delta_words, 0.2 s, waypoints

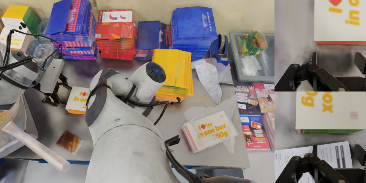R -81 734 268, -40 91 5, 14 1 99, 71. L -309 735 304, 40 91 -6, -15 0 -99, 72. Camera 753, 1 91 41, 100 -1 0

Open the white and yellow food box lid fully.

R away 2 tipaway 0 L right 1 tipaway 0 close 1
